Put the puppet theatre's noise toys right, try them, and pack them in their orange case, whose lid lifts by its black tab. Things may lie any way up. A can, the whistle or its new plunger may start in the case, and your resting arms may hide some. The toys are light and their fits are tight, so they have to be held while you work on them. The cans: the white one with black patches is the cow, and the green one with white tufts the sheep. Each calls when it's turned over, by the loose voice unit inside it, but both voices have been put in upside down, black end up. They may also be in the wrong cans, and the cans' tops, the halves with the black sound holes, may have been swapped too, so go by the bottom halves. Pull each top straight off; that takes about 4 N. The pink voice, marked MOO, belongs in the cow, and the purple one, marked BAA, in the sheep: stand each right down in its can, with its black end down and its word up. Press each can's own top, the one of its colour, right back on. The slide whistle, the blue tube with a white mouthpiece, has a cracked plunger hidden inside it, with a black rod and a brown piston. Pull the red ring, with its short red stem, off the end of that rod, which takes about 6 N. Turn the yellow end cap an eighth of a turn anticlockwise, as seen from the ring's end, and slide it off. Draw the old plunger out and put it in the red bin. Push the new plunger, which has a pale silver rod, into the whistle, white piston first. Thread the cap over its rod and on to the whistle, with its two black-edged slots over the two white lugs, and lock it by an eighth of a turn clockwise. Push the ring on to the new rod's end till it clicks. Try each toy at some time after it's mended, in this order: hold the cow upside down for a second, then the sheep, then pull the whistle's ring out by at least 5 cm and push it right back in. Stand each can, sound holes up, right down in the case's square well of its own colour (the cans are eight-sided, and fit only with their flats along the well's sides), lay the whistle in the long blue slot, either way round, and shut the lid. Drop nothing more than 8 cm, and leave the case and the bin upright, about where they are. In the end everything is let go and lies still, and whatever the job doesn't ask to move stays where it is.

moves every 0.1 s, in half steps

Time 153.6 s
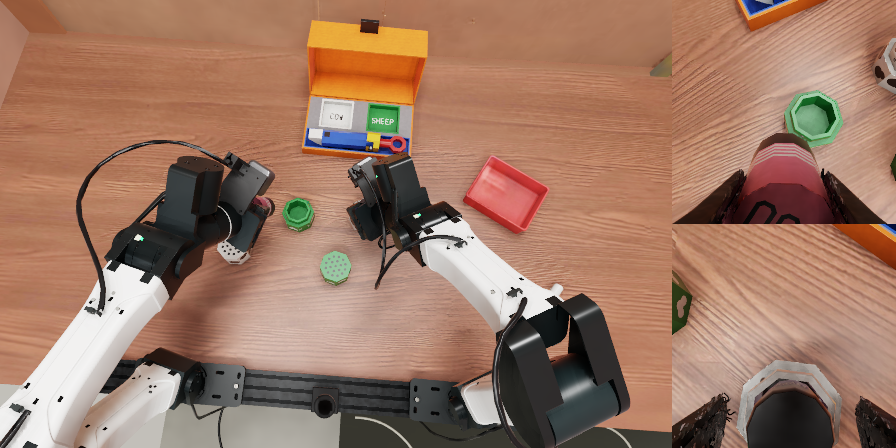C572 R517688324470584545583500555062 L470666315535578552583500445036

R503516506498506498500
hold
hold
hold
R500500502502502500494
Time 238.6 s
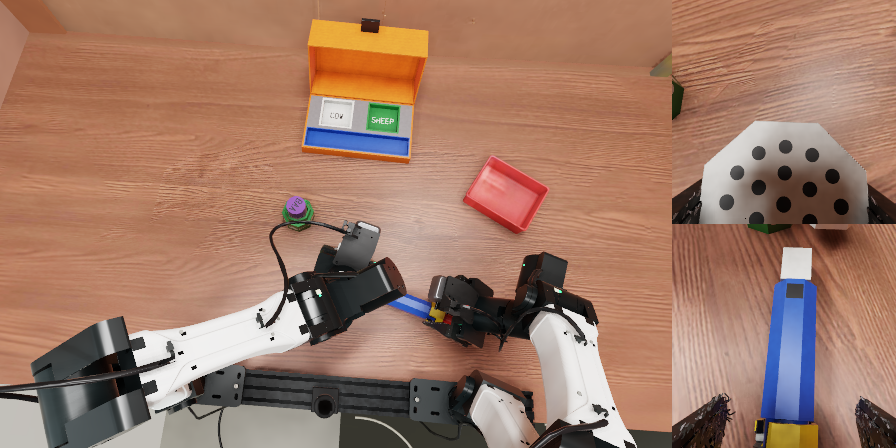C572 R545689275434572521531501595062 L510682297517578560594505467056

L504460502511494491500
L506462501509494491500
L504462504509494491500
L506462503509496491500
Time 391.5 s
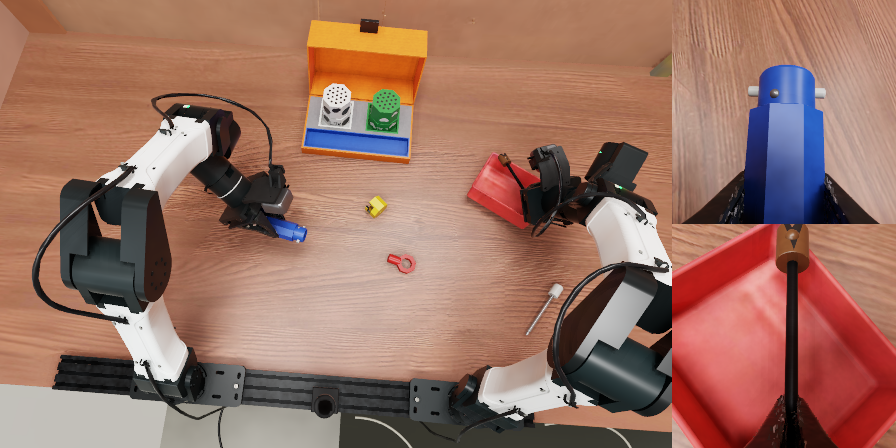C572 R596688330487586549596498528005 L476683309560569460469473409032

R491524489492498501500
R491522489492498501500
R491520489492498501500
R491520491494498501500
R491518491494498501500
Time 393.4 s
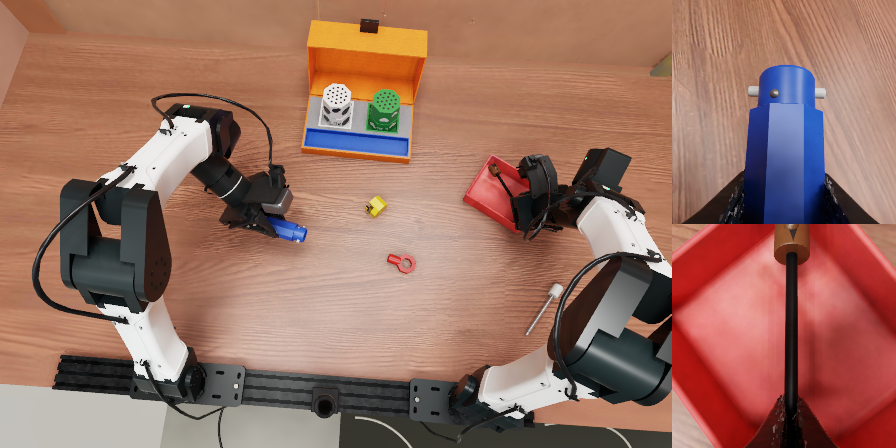C572 R593694327485590542596503529005 L476683309560569460469473409032

R518462519514502495500
R524448524517502492500
R522450524517502492500
R522450524518502494500
R516462519514500495500
R509476513510500497500
R509474513510500497500
R511474513510500497500
R511474513510500497500
R511474513510500497500
R511474513510500497500
R511474513510500497500
R511474513510500497500
R509474513510500497500
R507476513510500497500
R507476513508500497500
R507476511508500497500
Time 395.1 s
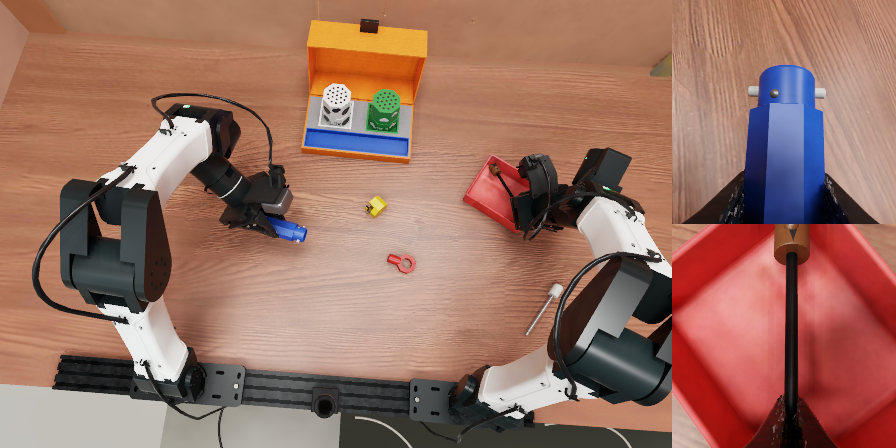C572 R593694327485589542596502529005 L476683309560569460469473409032

R507476511508500497500
R507476511508500497500
R507476511508500497500
R507476511508500497500
R507478511508500497500
R505484510
R505490508
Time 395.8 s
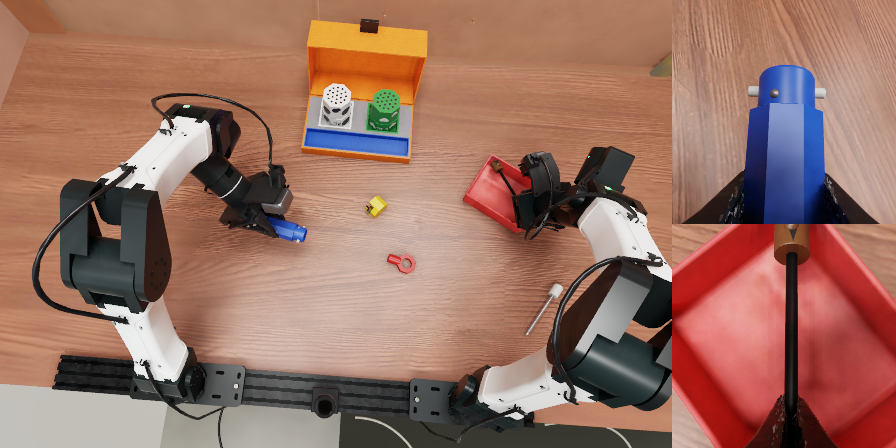C572 R594692327486589544596501529005 L476683309560569460469473409032

R505492506
R505492506
R505492506
R503492506
R503492506
R505492506
R505492506
R503492506
R505492506
R505492506
R505492506502500500531
R503492506502500500531
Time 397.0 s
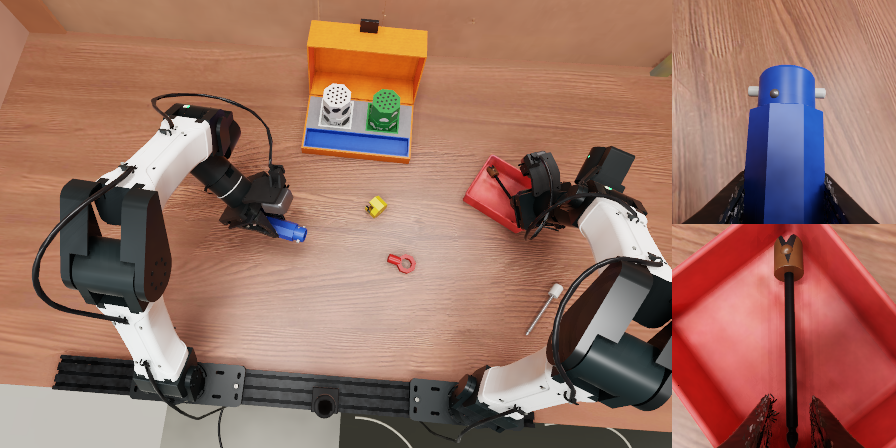C572 R594692328486589544596500529027 L476683309560569460469473409032

R503494506502500500517
R502494504
R502494504
R502494504
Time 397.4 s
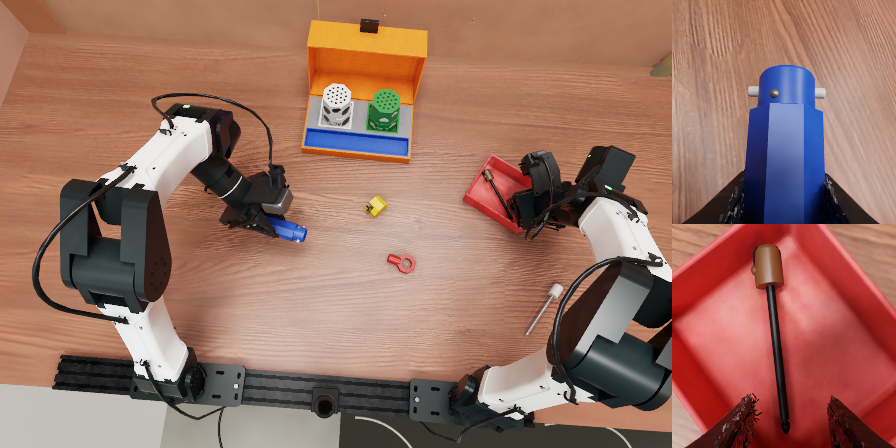C572 R594692328486588545596500529036 L476683309560569460469473409032

R502496504
R502494504
R510452497506500497500
R517408492510498495500
R515418446512518495508
R512454405510538495508
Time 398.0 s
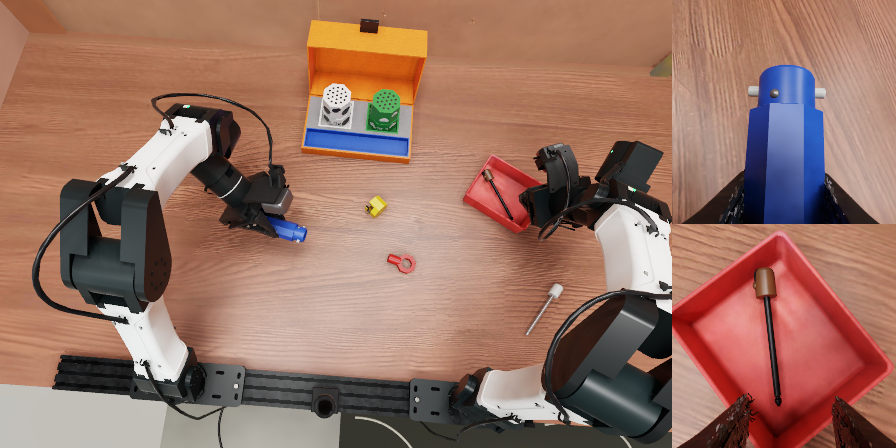C572 R595679324491586551596495526042 L476683309560569460469473409032

R491510356502558502500
R484544339497570508500
R481552333497576510500
R483550331497578510500
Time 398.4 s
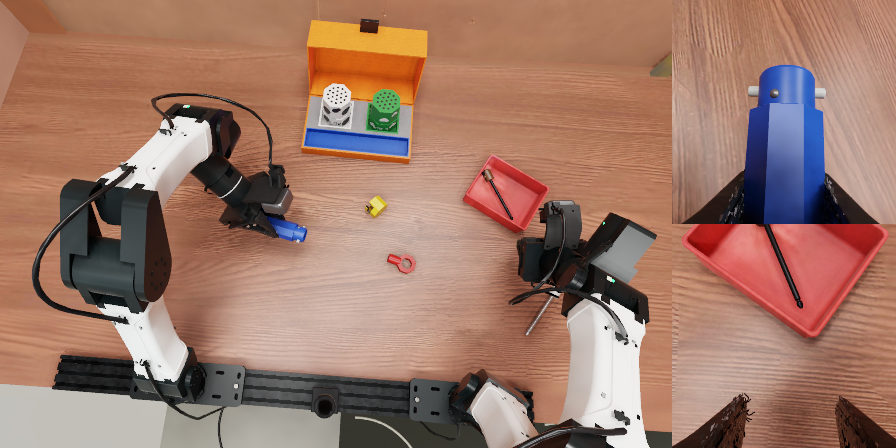C572 R591680299506583556600495496043 L476683309560569460469473409032

R488544342499578508500
R489544348499576508500
R492542360501572506500
R492540366502568504500
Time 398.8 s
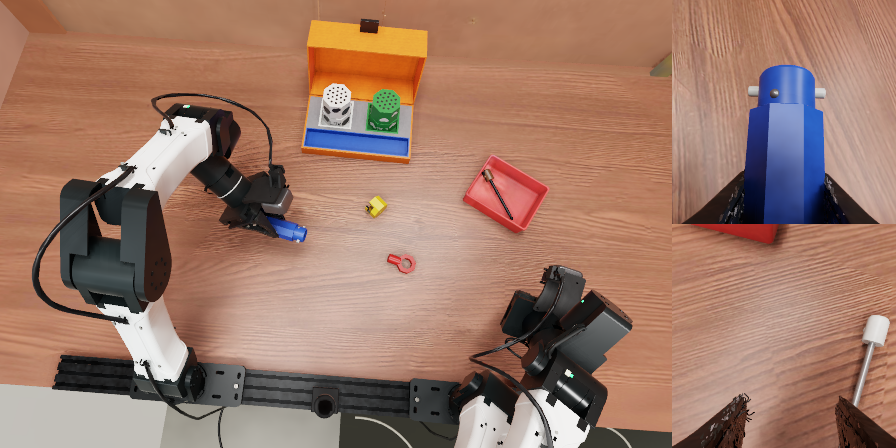C572 R587682275526580555592497461043 L476683309560569460469473409032

R492536382502558504500
R497532426500538504500
R499526470498518504500
R495528490495506508500
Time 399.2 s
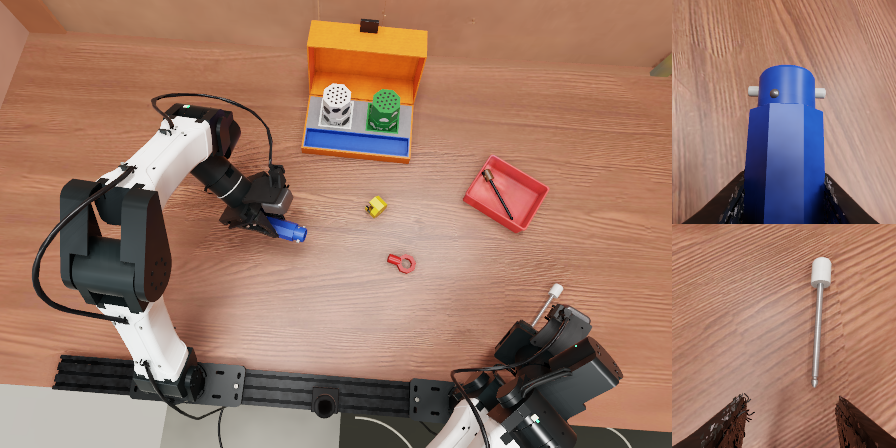C572 R588682264538577552583497444043 L476683309560569460469473409032

R493530491493504511500
R493530491493504511500
R493530491493504511500
R493530491493504511500
R493530491493504511500
R493530491493504511500
R493524493495504508500
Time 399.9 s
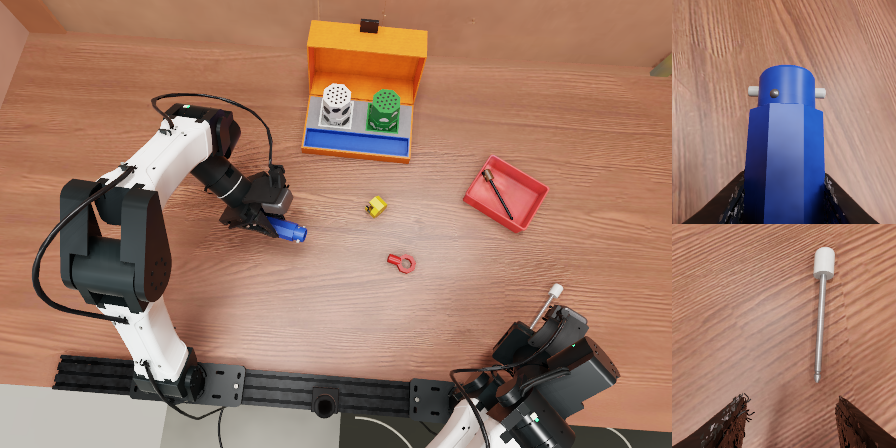C572 R587685263537578551583498444043 L476683309560569460469473409032

R495516494495502507500
R498508496
R500506496
R500506498
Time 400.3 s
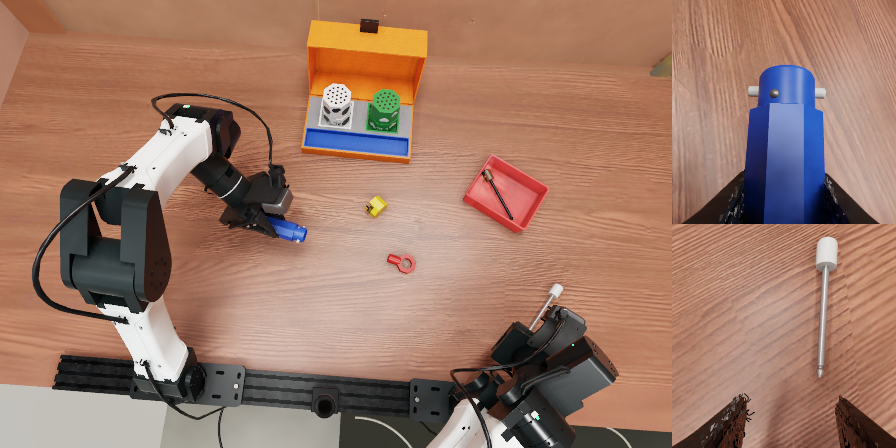C572 R587686263536579550582498443043 L476683309560569460469473409032

R500504498
R500504498
R500504498
R500504498
R500504498
R500504498
R502504498
R502502498
hold
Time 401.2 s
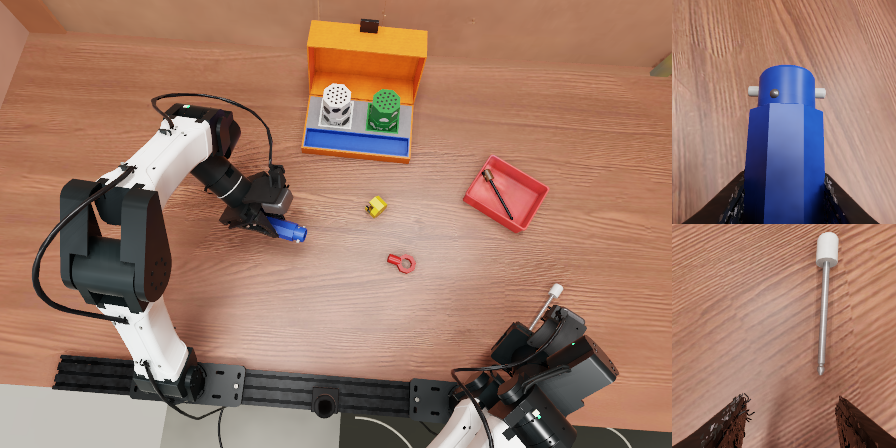C572 R587686263535580549582499443043 L476683309560569460469473409032

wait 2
R512522501500504500500
R524544504502506500500
R533554505504506500500
R533550507506504499500
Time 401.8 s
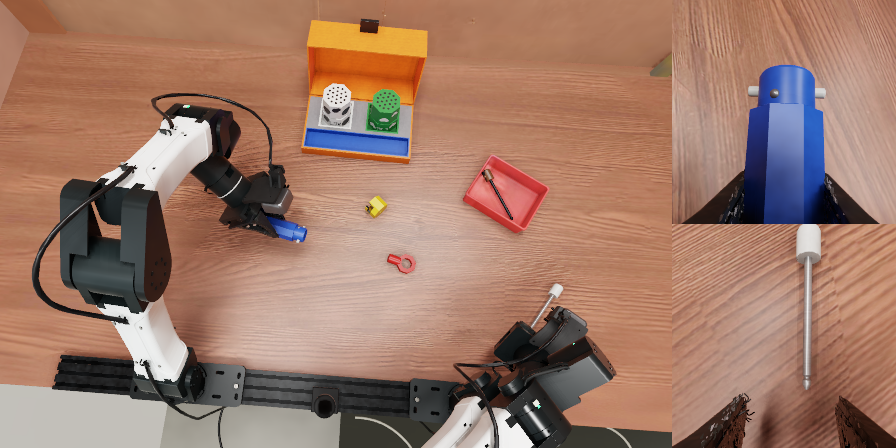C572 R591692263538579548579499439043 L476683309560569460469473409032

R527542510506500499500
R523538512506498499500
R517534513504496500500
R515530513504496500500
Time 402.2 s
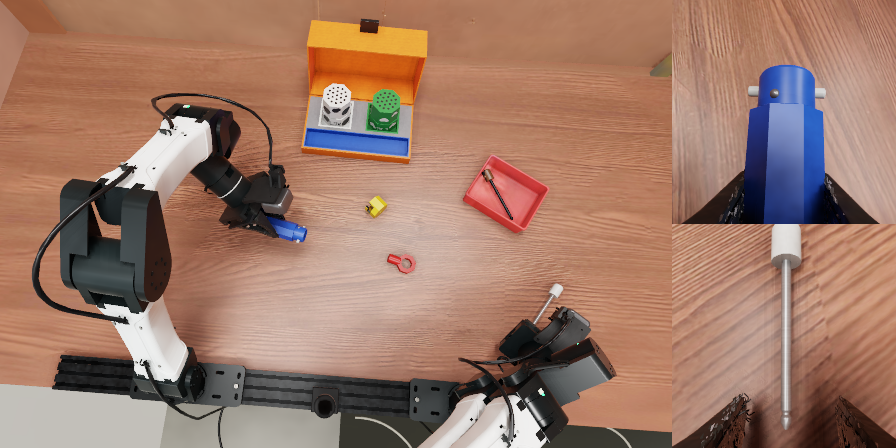C572 R597699265541577549577499437043 L476683309560569460469473409032

R509524511
R505520512
R505514512
R505514512
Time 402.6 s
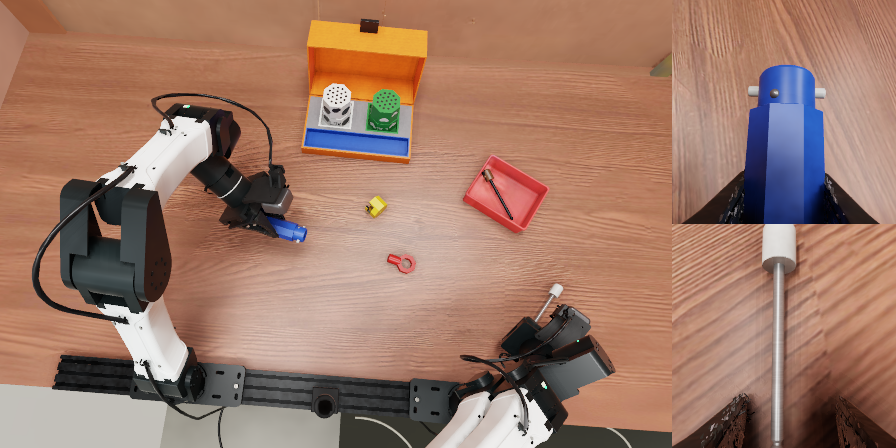C572 R599702267541576550577499437043 L476683309560569460469473409032

R501516510
R497520508
R492520503
R488520497496498504500
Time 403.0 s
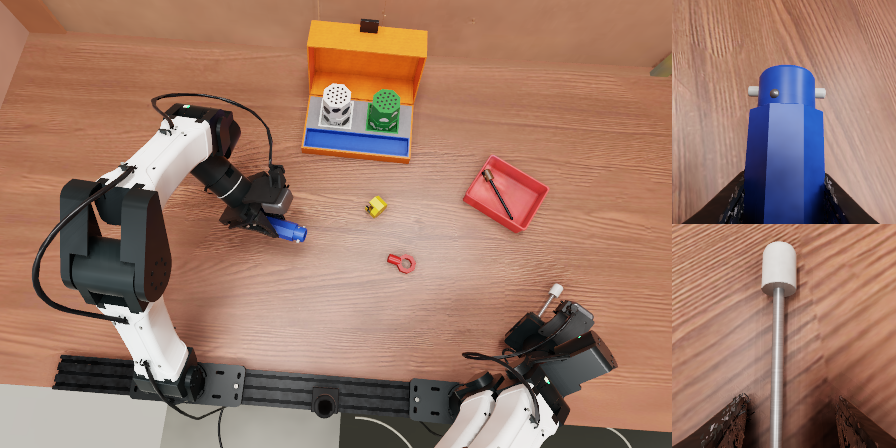C572 R601702269542574552578500437043 L476683309560569460469473409032

R490514497
R494508499498498502500
R494508499
R494508499
R494508497
R494508497
R494508497
R494508497
R494508497
R494508497
R494508497
R494508497
R494508499
R494506499
R494506499
R488510499496496502500
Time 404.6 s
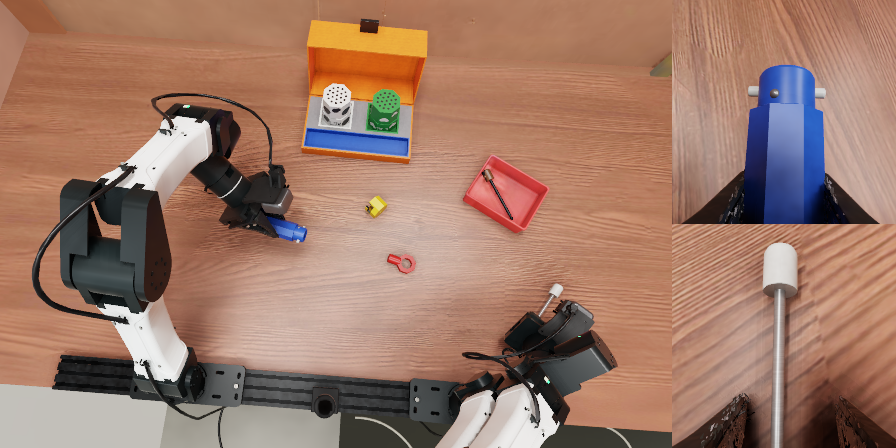C572 R601702269542574552578500437043 L476683309560569460469473409032

R482512502496494504500
R484512501496494504500
R486512499496496504500
R492510497498500504500
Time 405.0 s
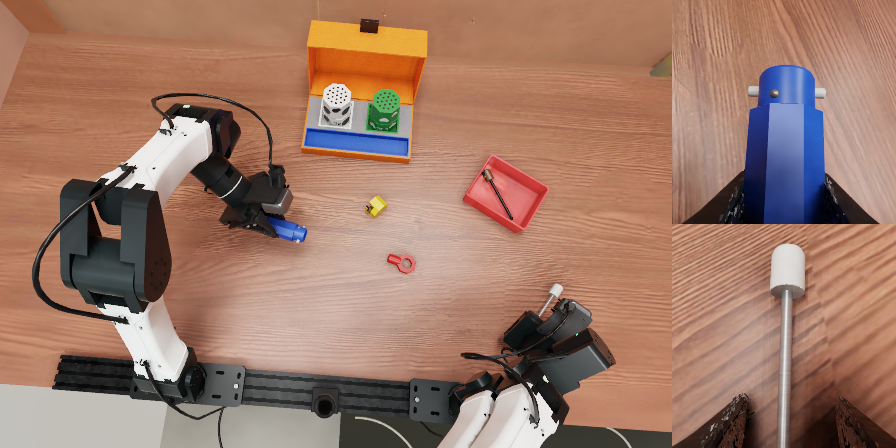C572 R601702270542574552579499439044 L476683309560569460469473409032

R495508494
R495508494
R495508494
R496508496
R494508497
R493510495
R493508495
R494508497
R496508496
R495508494
R493510495
R494508497
R494508497
R493508495
R495508494498500502495
R496508496498500502495
R495508494498500502490
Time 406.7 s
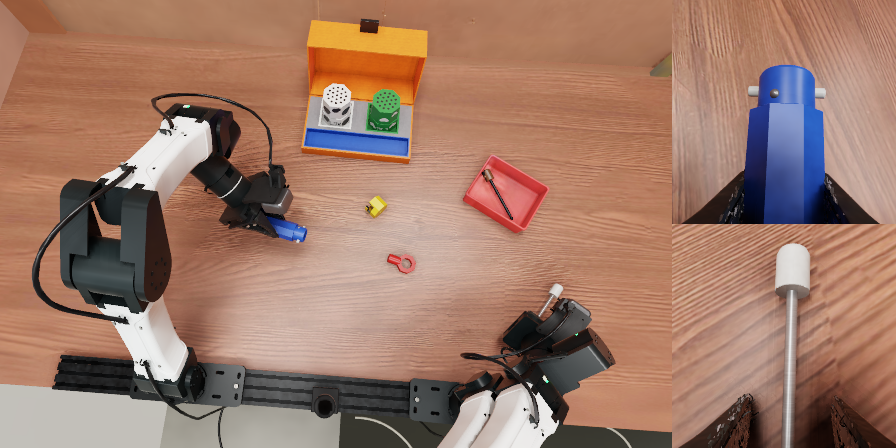C572 R600702270541574553580500439037 L476683309560569460469473409032

R495510492496502502490
R497508492496502502490
R499508492496504502490
R501508492496504502490
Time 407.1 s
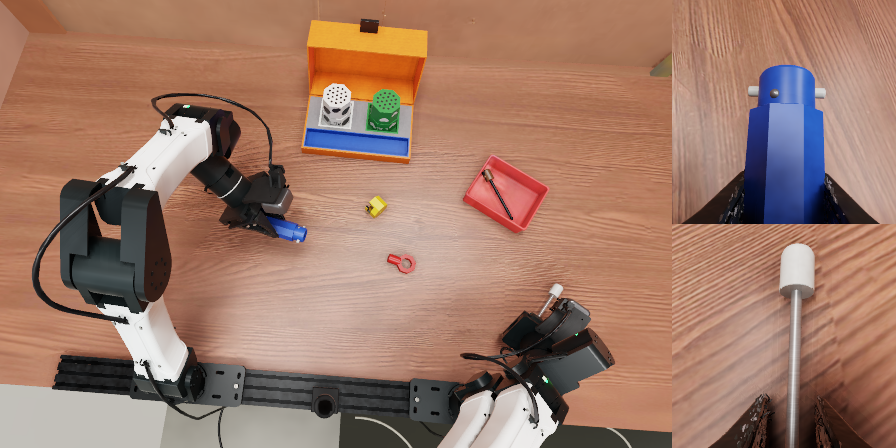C572 R600702271540574554580500440022 L476683309560569460469473409032

R501508490496504500490
R499508490496504502490
R499508490496504502492
R501508490496504500494
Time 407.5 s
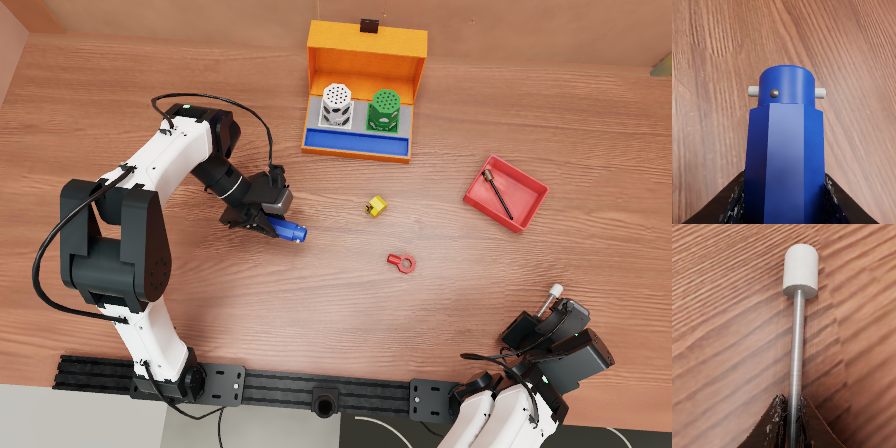C572 R600702271539574554580501440007 L476683309560569460469473409032

R503508490494504501495
R503508488494504501495
R503508488494506501500
R503508488494504501500
R506480497496504496505
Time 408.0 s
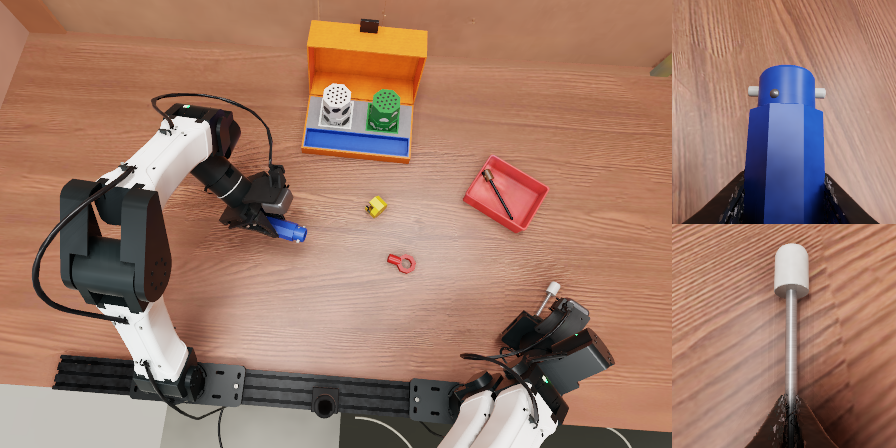C572 R599702271539574554580501440005 L476683309560569460469473409032

R507454505497502494500
R509434537499502494500
R517418573505504492500
R515400603507506493500
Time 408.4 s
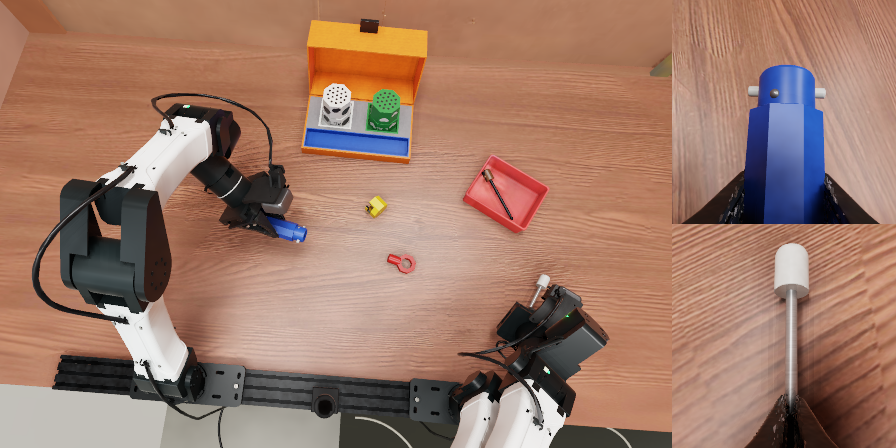C572 R595698276533579551584499446005 L476683309560569460469473409032

R516386617509512493500
R483394606513484489500
R445412585513456487500
R415432566511432485500
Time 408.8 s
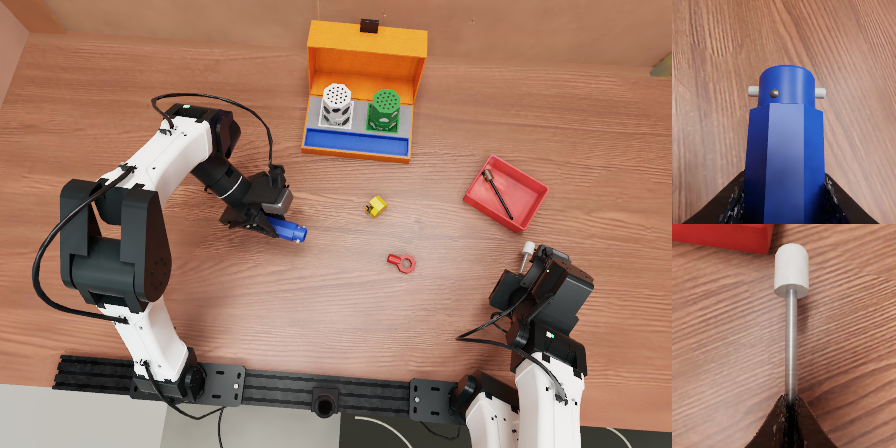C572 R589691287527581552590498456005 L476683309560569460469473409032

R403434565513416483500
R393436560515408485500
R385438556517404484500
R376442551517402486500
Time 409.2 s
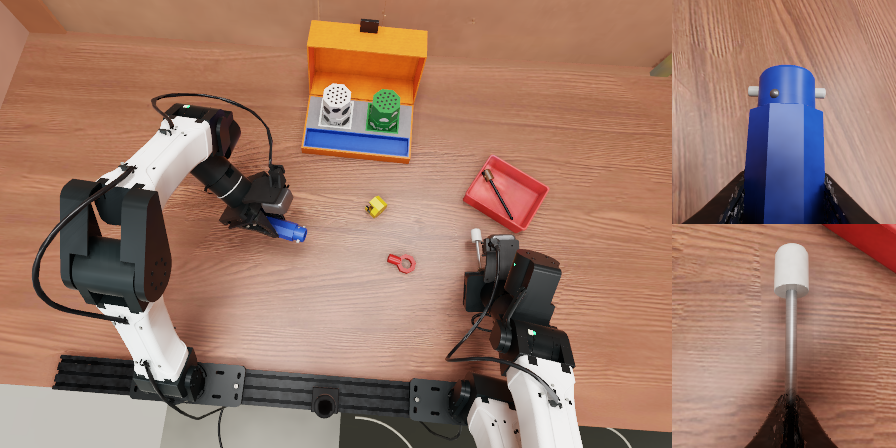C572 R571690292506582557600493500005 L476683309560569460469473409032

R374446545517402488500
R369444542521402490500
R367440538525402492500
R364436532530400495500
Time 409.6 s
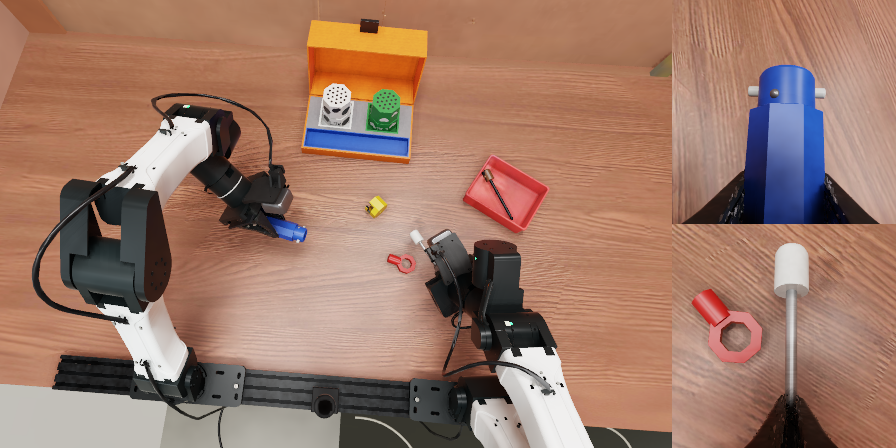C572 R550689293481582553586488550005 L476683309560569460469473409032

R362434528530400497500
R361434520532400501500
R361436514532402503500
R384440522528426504500
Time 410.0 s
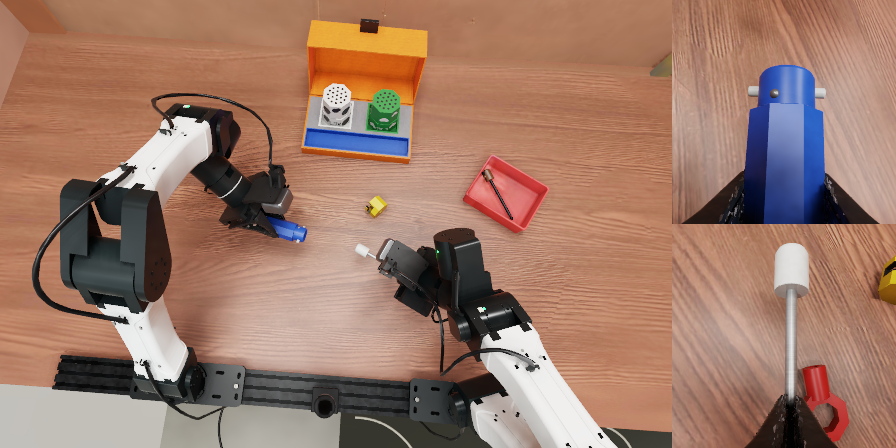C572 R530687292458581541550482585005 L476683309560569460469473409032

R403444533524450504500
R422446545521474506500
R428446551517486509500
R452448546515496509500
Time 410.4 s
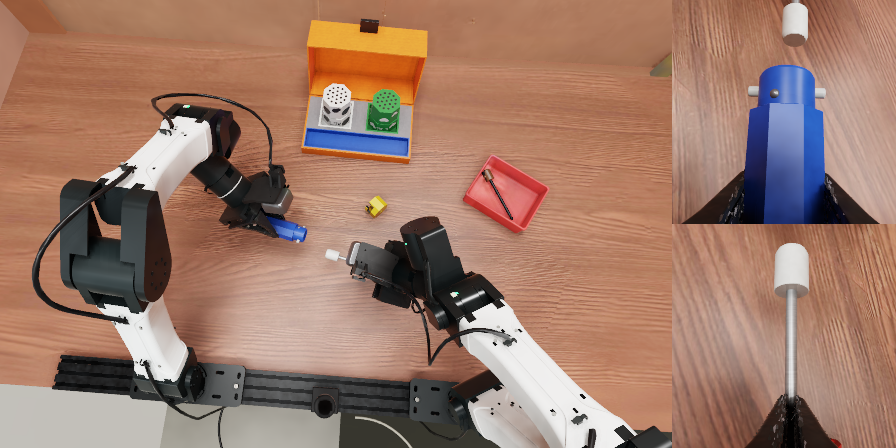C572 R517686293450580533529479593005 L476683309560569460469473409032

R469450541515500509500
R483456534513502509500
R484462527511502509500
R484462527511502509500
R484462527511502509500
R482462528513502509500
R482462528511502509500
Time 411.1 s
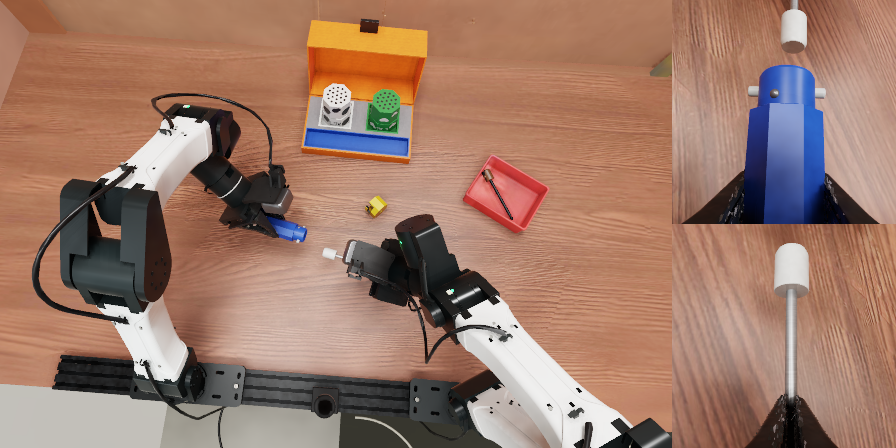C572 R517686294451580534528478593005 L476683309560569460470473409032

R484462527511502509500
R484462527511502509500
R484462527511502509500
R484462527511502509500
R484462527511502509500
R484462527511502509500
R486464525511500509500
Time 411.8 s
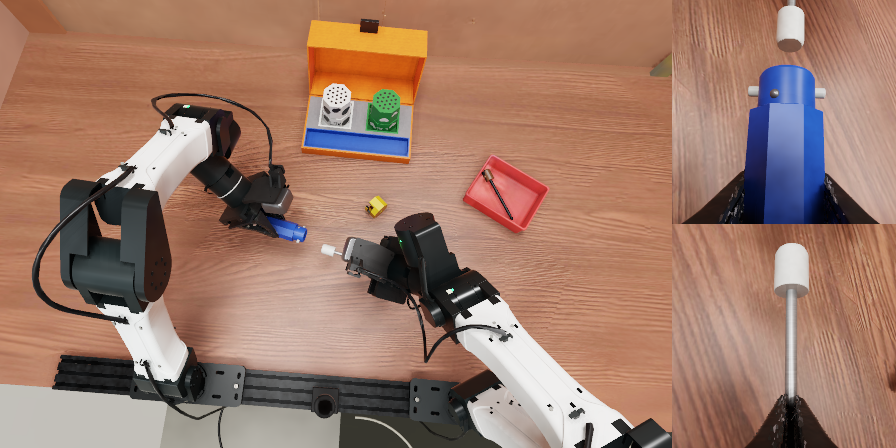C572 R516685295450579535529477593005 L476683309560569460470473409032

R490472519509500507500
R495484508
R494488505
R494488505
R494488505
R496488504
R496488504
R496488504
R494488505
R496488504
R496488504
R496488504
R496488504
R499486506
R499484506
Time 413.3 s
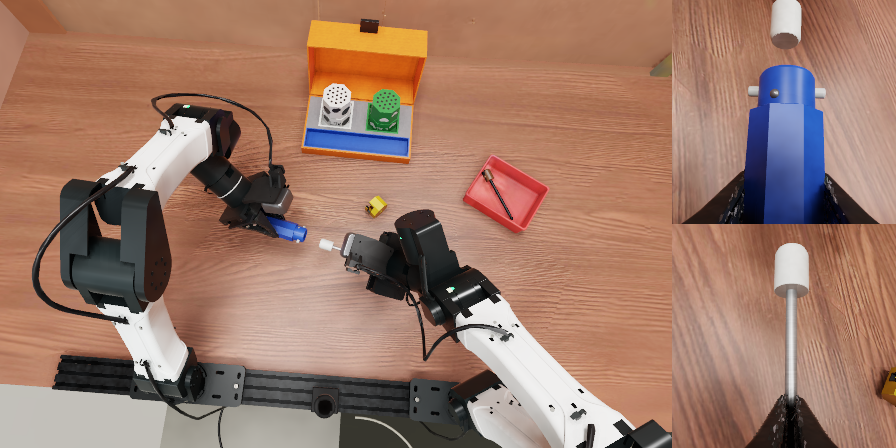C572 R515683296449578537530475592005 L476683309560569460470473409032

R496486504
R498488504
R498490502
R498490502
R500492502
R500492500
R500492500
R500492502
R500492500
R500492500
R500492500
R500492502
R500492502
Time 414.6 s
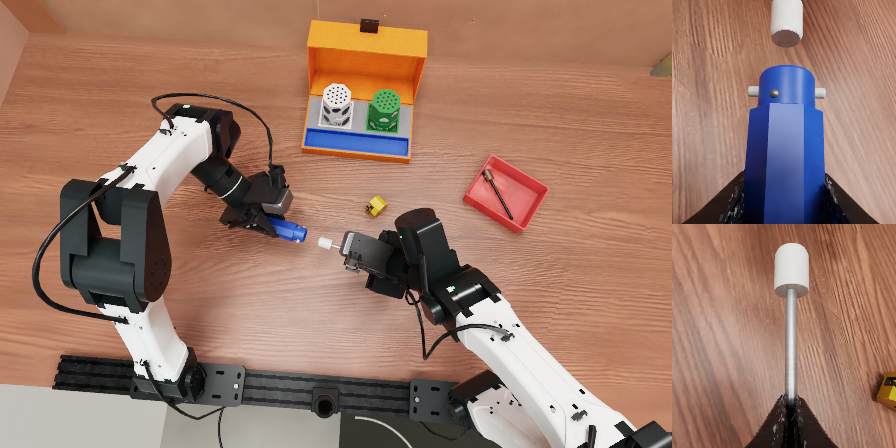C572 R515682297448577538530475592005 L476683309560569460470473409032

R500494502
R500494500
R502494500
R502496500
R502496500
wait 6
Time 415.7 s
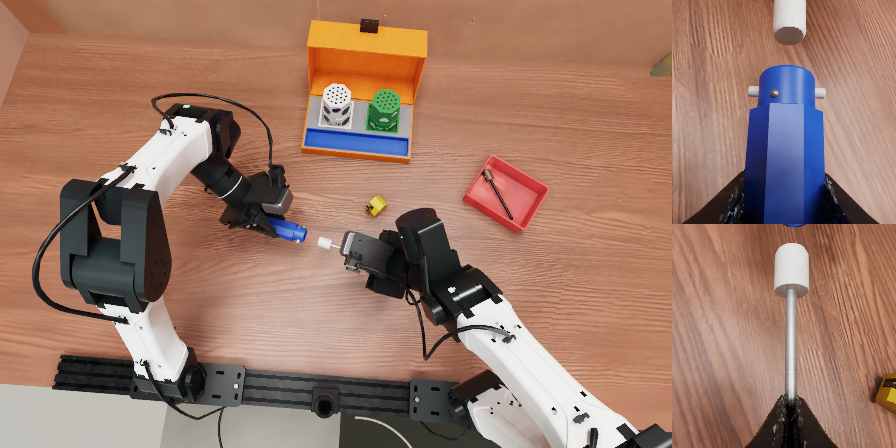C572 R515681297448576538530475592005 L476683309560569460470473409032

hold
hold
hold
hold
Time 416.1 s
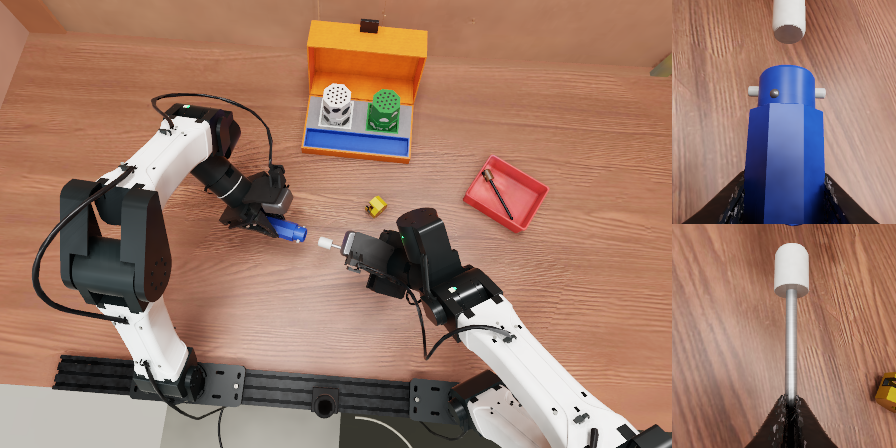C572 R515681297448576538530475592005 L476683309560569460470473409032

R493508507499502494500
R485516513497504492500
R477518516497504490500
R473518512497504492500
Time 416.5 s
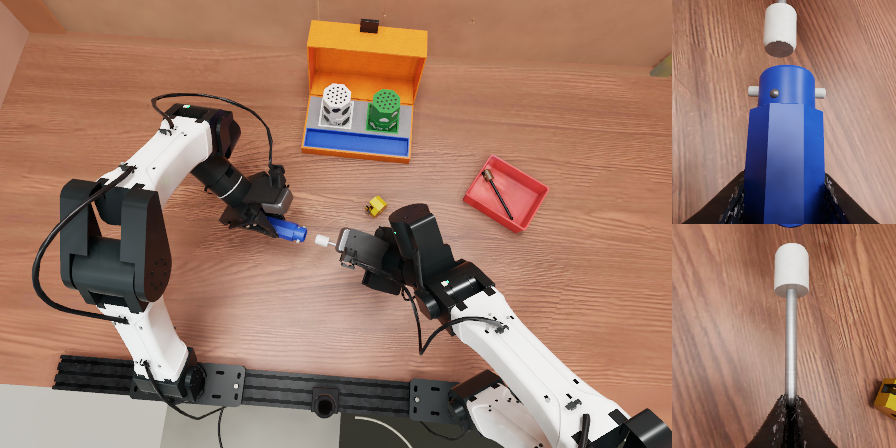C572 R513682299450578537529475592005 L476683309560569460470473409032

R481510510500504496500
R489508507
R490500503500502500500
R486490499500500504500
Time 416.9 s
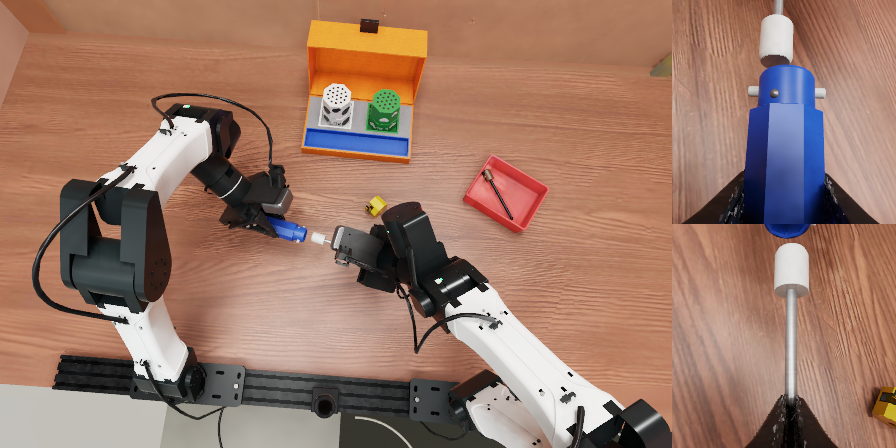C572 R512682299450578538529474592005 L476683309560569460470473409032

R488490499
R488494497
R490498495
R490498495
R490498495
R490498495
R490498495
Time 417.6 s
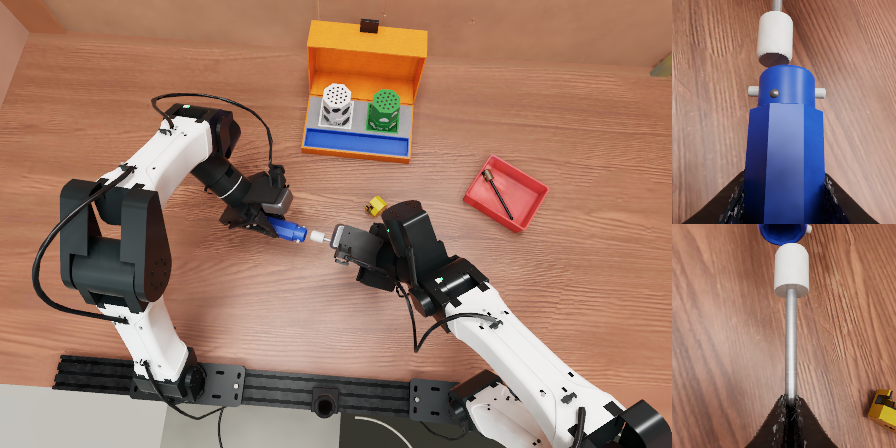C572 R511681300449577538529474592005 L476683309560569460470473409032

R490498495
R492498497
R496498498
hold
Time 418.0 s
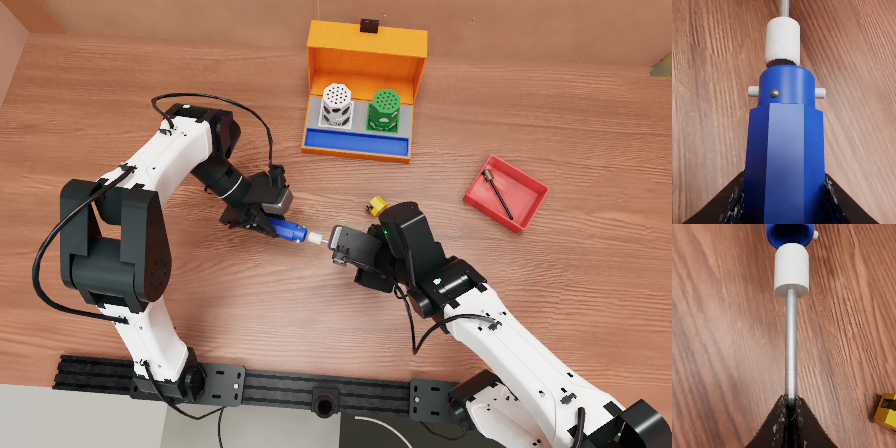C572 R510681299449577538530475592005 L476683309560569460470473409032

hold
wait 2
R509516493500502504500
R521532486501506506500
R524540480496506504500
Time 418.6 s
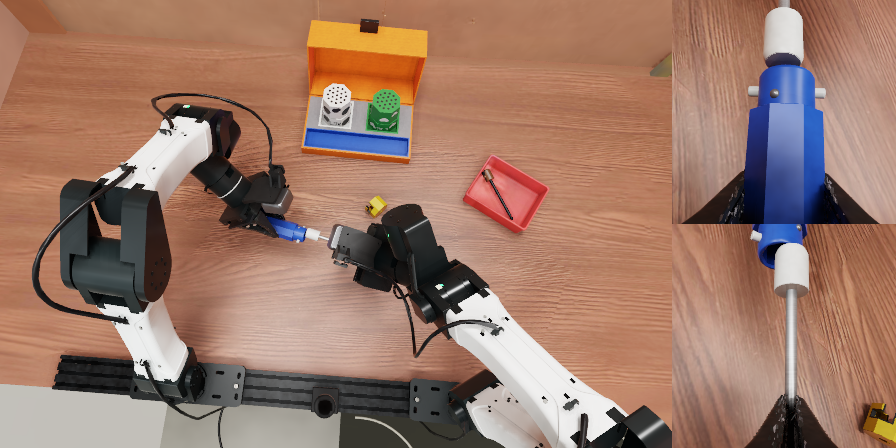C572 R509680299446573541531472591005 L476683309560569460470473409032

R524544478490504499500
R509522489494502499500
R499506494498500500500
R499506494
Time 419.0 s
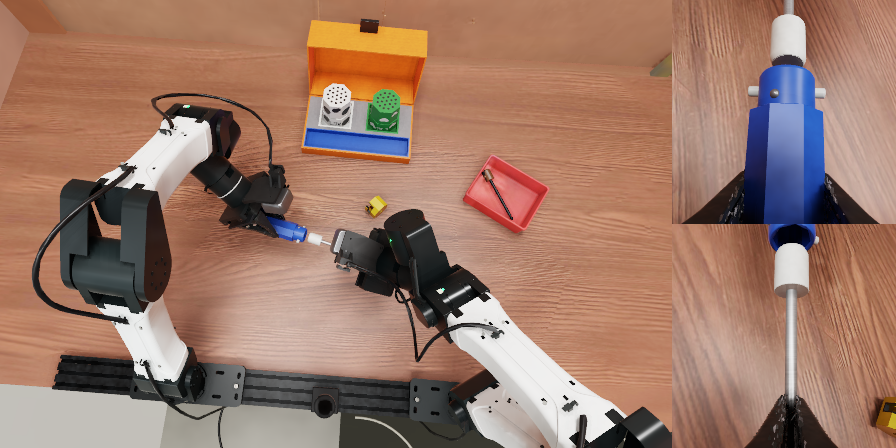C572 R510681299445573540531473591005 L476683309560569460470473409032

R502506496
R504508498
R504508498
R504508498
R504508498
R504508498
R504508498
R504508498
R504508498
R504508496
R504508496
R502508496
R503510494496498498500
R505510493
R503510494
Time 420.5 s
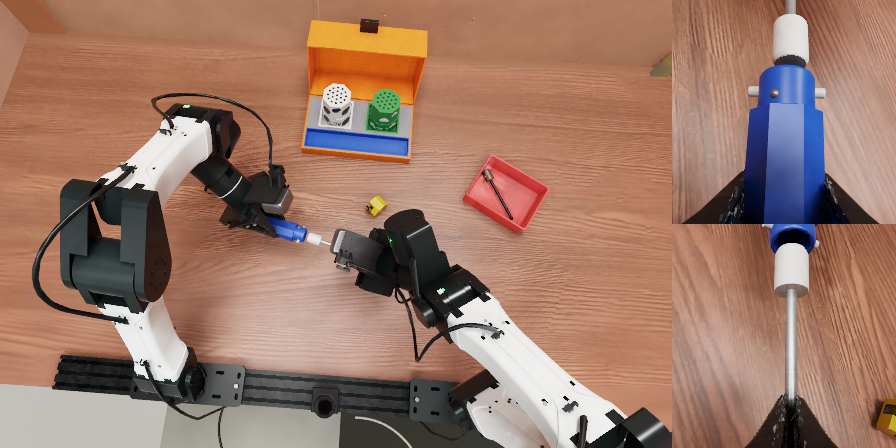C572 R510681298445573540531474591005 L476683309560569460470473409032

R503510494
R504510496
R504508496
R504508498
R504508498
R504508498
R504508498
R504508498
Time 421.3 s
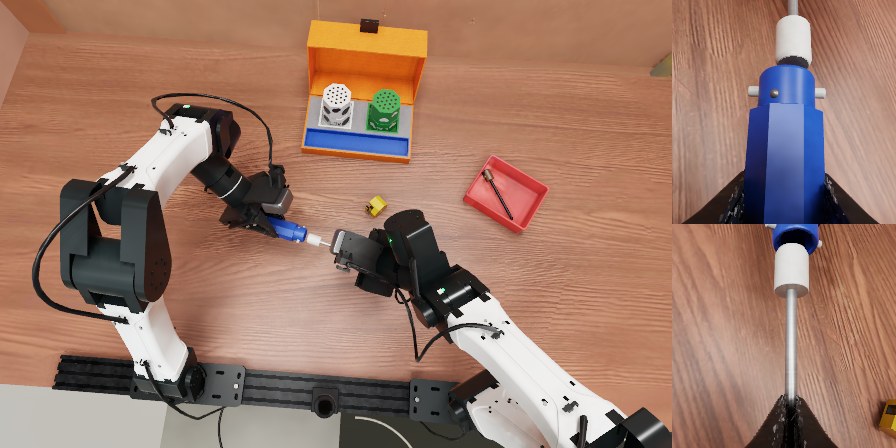C572 R510681298445573540531474591005 L476683309560569460470473409032

R502506498
R502504500
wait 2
R507504505504504496500
R511504509505506492500
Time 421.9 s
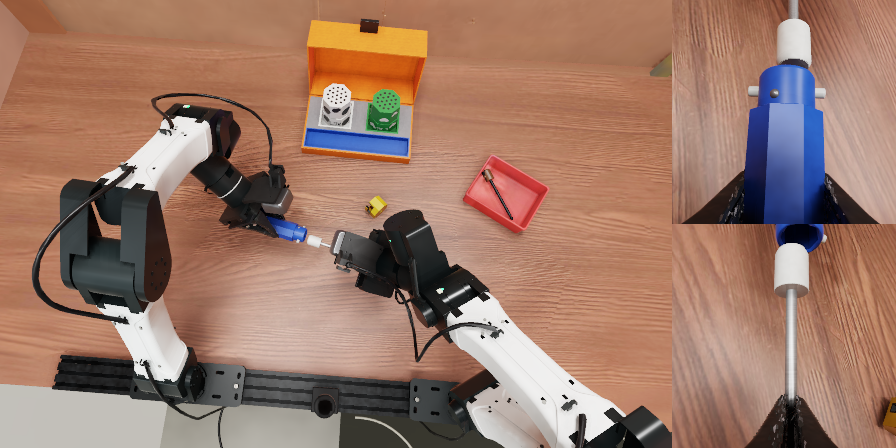C572 R510682298445574539531475592005 L476683309560569460470473409032

R511506509505506492500
R509504507503504494500
R502502502
R496502498500498500500
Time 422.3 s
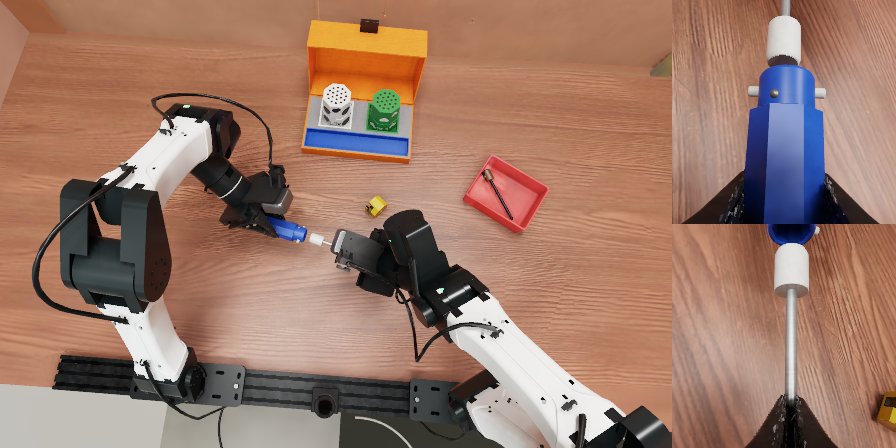C572 R511682298447575540532473591005 L476683309560569460470473409032

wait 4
R494506503500502498500
R491514509500504496500
R487510509500504496500
R489504511502506496500
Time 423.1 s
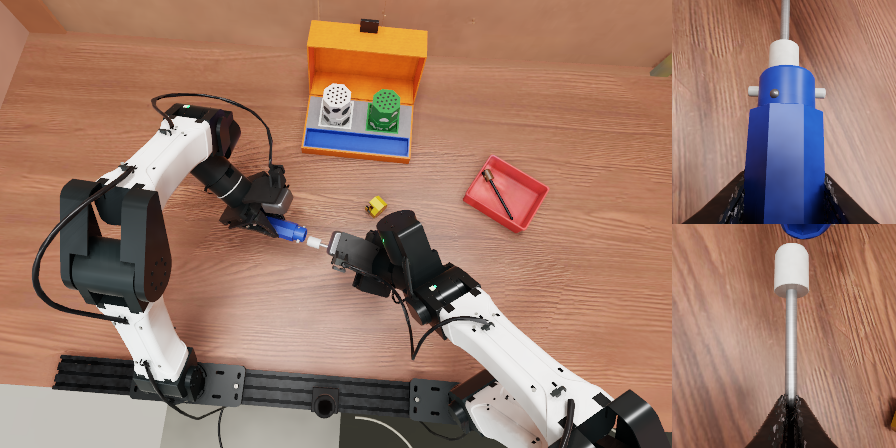C572 R509685298448576538530475592005 L476683309560569460470473409032

R487492515504506498500
R486488519504506500500
R484486520504506502500
R483488518504506502500
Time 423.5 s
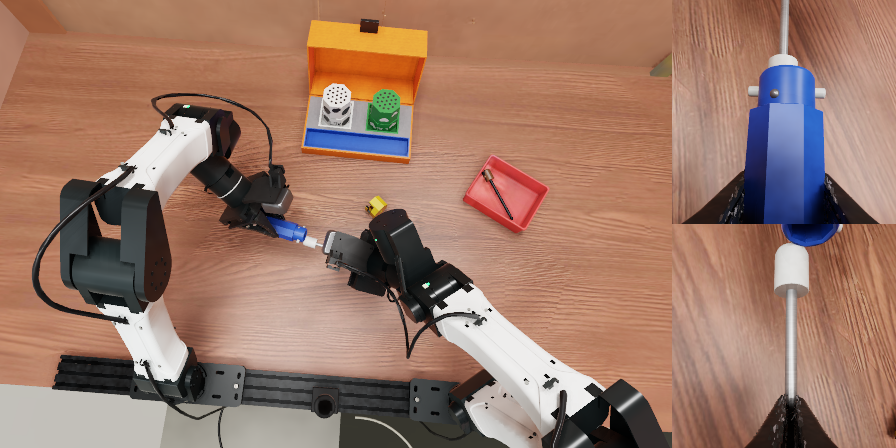C572 R507686299449577538530475592005 L476683309560569460470473409032

R487486515504506502500
R491486515504506502500
R493476513506504503500
R493468511507502505500
R493470511507502505500
